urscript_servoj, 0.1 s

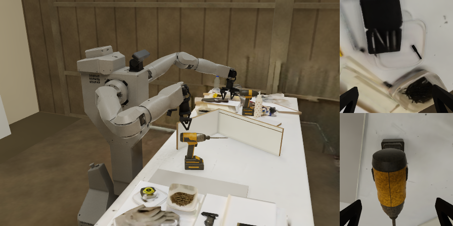R joints -87 -54 78 125 0 36 95, 453 -123 268, 14 4 -99, -27 96 0, 89. L joints -57 125 13 -45 54 16 80, 568 753 181, -9 -9 -99, -67 -73 13, 89. Torso joints -335. Base. Camera 853 -1657 920, -29 89 -34, 95 31 0
servoj([-1.5142, -0.9469, 1.3541, 2.1799, 0.0023, 0.6201, 1.6594]) # right
rq_move(3) # right
servoj([-0.9891, 2.1736, 0.2265, -0.7866, 0.9362, 0.2804, 1.3977]) # left
rq_move(2) # left
set_torso([-0.335])
set_base([0.000, 0.000, 0.0000])

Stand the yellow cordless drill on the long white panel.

set_base([0.010, -0.001, 0.0000])
